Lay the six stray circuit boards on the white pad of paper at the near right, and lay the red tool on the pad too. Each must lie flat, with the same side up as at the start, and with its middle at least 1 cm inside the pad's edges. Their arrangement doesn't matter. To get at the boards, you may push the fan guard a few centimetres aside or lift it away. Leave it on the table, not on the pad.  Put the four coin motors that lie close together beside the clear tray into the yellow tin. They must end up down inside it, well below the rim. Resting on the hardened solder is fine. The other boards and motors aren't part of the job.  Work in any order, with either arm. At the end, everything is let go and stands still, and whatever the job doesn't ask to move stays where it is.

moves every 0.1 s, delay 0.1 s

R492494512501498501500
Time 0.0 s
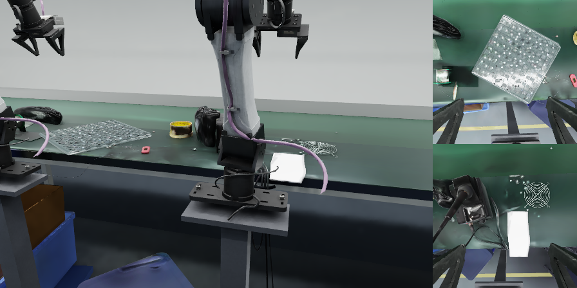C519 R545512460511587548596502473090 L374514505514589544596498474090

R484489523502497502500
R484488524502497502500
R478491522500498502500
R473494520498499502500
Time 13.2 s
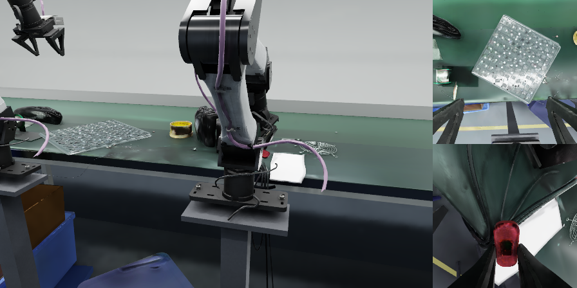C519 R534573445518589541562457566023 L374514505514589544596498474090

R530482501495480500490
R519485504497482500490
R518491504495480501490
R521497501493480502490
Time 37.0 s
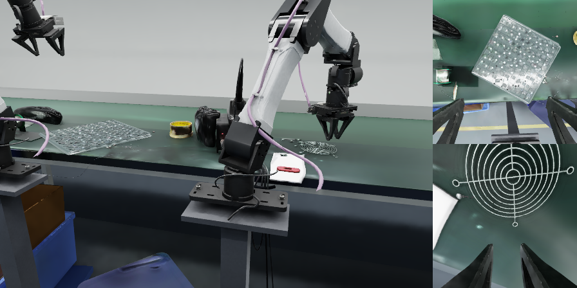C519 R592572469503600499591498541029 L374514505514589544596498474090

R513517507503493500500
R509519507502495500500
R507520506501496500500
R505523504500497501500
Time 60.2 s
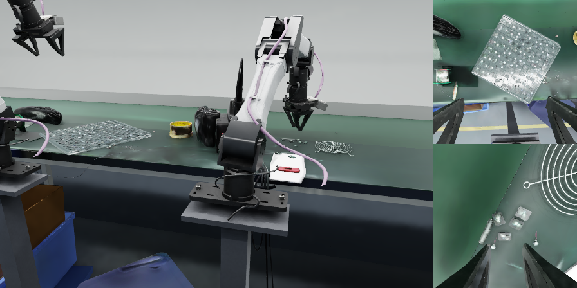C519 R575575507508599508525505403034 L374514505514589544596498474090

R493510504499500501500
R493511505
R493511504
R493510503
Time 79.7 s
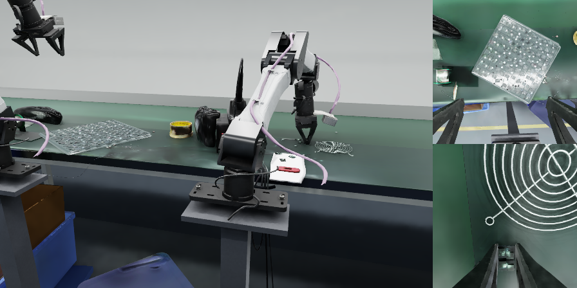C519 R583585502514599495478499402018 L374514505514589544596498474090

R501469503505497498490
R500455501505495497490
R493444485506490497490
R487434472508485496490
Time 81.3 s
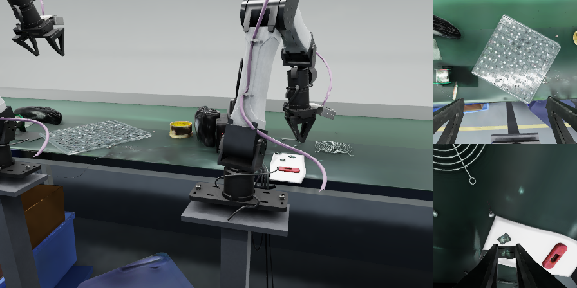C519 R565573463511599494513493401018 L374514505514589544596498474090

R496505492509486495490
R500509501510487495490
R503508504510489495490
R505501508510492495490
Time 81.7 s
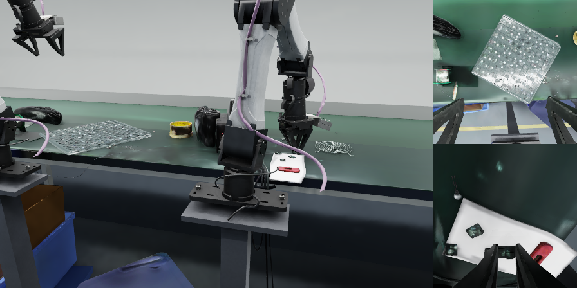C519 R562579456511599494522492403018 L374514505514589544596498474090

R507497513511494495490
R507496515511495495490
R506498514510496495490
R506499512509496495490
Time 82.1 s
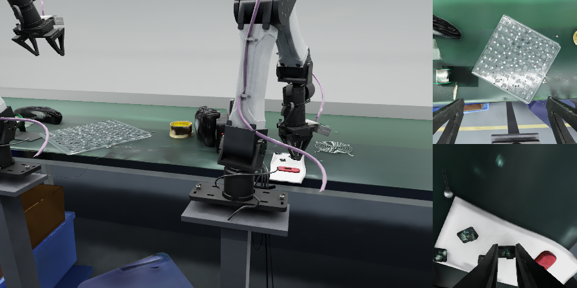C519 R562582456511599497526494404018 L374514505514589544596498474090

R506499512508496496490
R505500512508496496490
R505501511507497497490
R504501510506497497490
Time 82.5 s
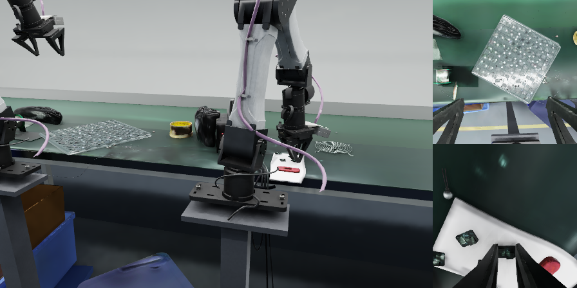C519 R562584456513599499527495404018 L374514505514589544596498474090

R504499510506498497490
R504497509506498497490
R504497509506498497490
R504497509506498497490
R504497509506498497490
R504497509506498497490
R504496509506498497490
R504496509506498497490
R502495506506498497490
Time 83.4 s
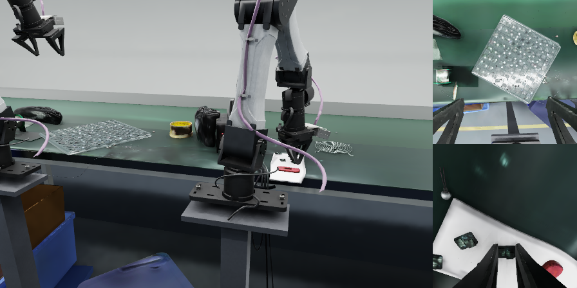C519 R562585456513599499528495404018 L374514505514589544596498474090

R501494504506498497490
R501494504506499498490
R501494504505499498490
R501494504504499499514
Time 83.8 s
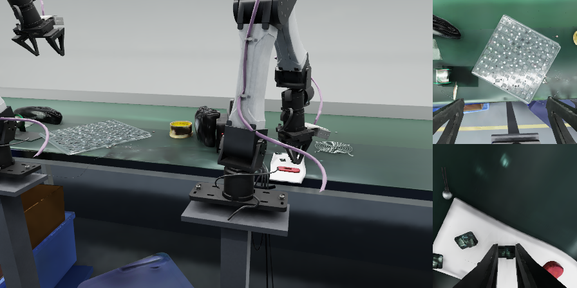C519 R562585456514599500528496404018 L374514505514589544596498474090

R501494504504499498509
R501494504504499499506
R501495505504498498500
R501494505504498498500
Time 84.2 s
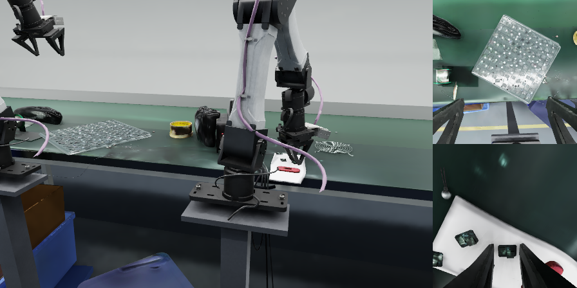C519 R562585456514599501528497404027 L374514505514589544596498474090

R501495505503499499500
R502495504
R502496503
R502496503
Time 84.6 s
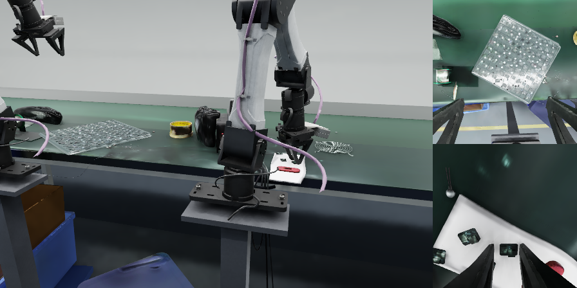C519 R562584457514599503529499404027 L374514505514589544596498474090

R504488506504500497500
R505480508507500495500
R502471511506502497500
R499468511504504501500
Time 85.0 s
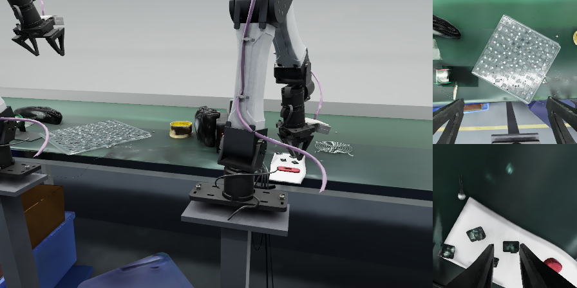C519 R563579458518598509529503404027 L374514505514589544596498474090

R490476520500509506500
R480484528499513509500
R475494527497513511500
R474509521495514512500
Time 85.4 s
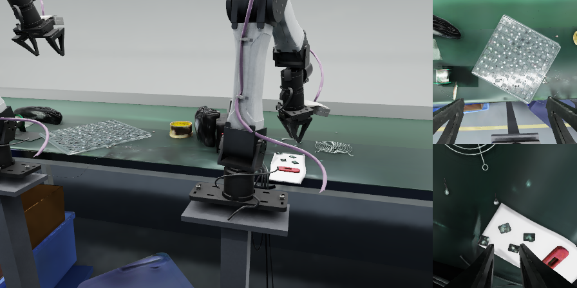C519 R561570469515598513523509403027 L374514505514589544596498474090

R478516514494514511500
R481517512494513510500
R485515512495511508500
R489511509497509506500
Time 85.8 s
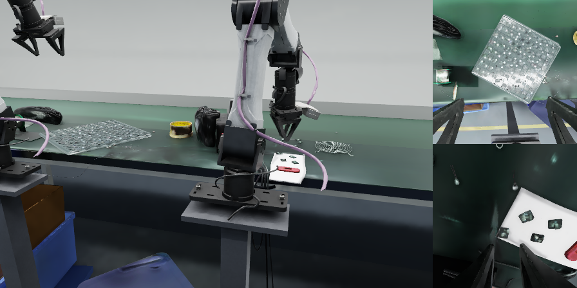C519 R556573474508599509513508401027 L374514505514589544596498474090

R492512505497507504500
R493513501497505503500
R495516501497504503500
R495517501497503503500
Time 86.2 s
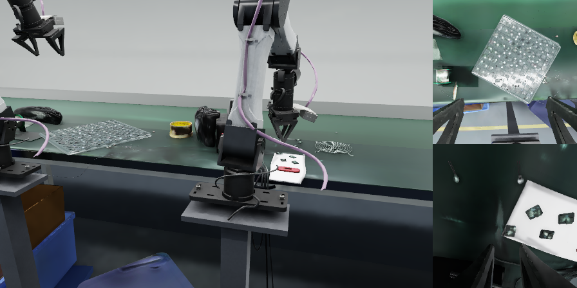C519 R555574475505600508508508401027 L374514505514589544596498474090

R495518501497503503500
R495519500496502502500
R495517499496502502500
R495515498496502502500
